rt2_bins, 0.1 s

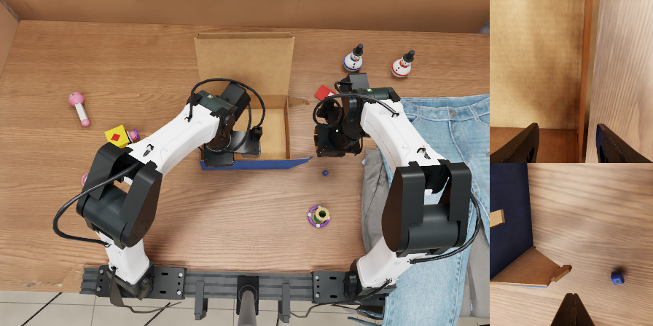R 314 -170 88, -4 29 -96, 7 -95 -29, 0. L 304 75 74, 2 -1 -100, -100 -5 -1, 37. Camera -8 6 910, 33 1 -94, 3 -100 0

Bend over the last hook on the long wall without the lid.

0 128 128 128 128 128 127 255 128 128 128 128 127 127 155
